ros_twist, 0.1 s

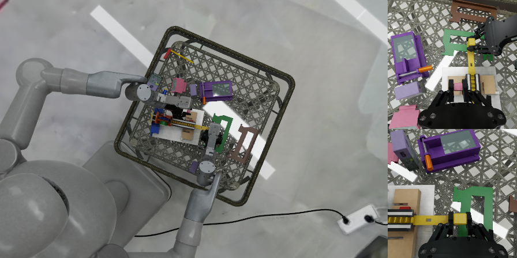R 568 -149 65, 61 39 -69, 55 -84 1, 20. L 543 -24 141, 38 -59 -71, -83 -55 1, 14. Camera 414 -191 1491, 7 7 -99, 71 -70 0

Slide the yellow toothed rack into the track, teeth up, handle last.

right_twist: {linear: {x: -0.011, y: 0.026, z: 0.001}, angular: {x: 0.00, y: 0.00, z: 0.00}}
right_gripper: {position: 0.000}
left_twist: {linear: {x: 0.000, y: 0.000, z: 0.000}, angular: {x: 0.00, y: 0.00, z: 0.00}}
left_gripper: {position: 0.000}
